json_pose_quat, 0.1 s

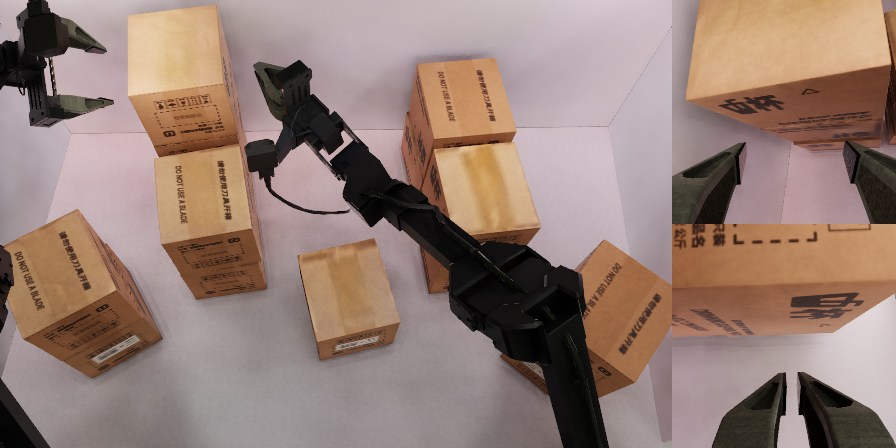R 592 110 313, 77 64 0, 0 0 100, 6. L 560 333 337, 39 -60 -70, -91 -16 -37, 69. Camera 11 1 985, 44 0 -90, 0 -100 0
{"right": {"position": [0.592, 0.110, 0.313], "rotation": [0.300, 0.304, 0.638, 0.640], "gripper": 0.006}, "left": {"position": [0.560, 0.333, 0.337], "rotation": [0.088, 0.660, -0.643, 0.379], "gripper": 0.069}}

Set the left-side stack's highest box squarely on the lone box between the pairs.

{"right": {"position": [0.592, 0.116, 0.320], "rotation": [0.300, 0.297, 0.637, 0.645]}, "left": {"position": [0.565, 0.331, 0.323], "rotation": [0.100, 0.661, -0.644, 0.373]}}
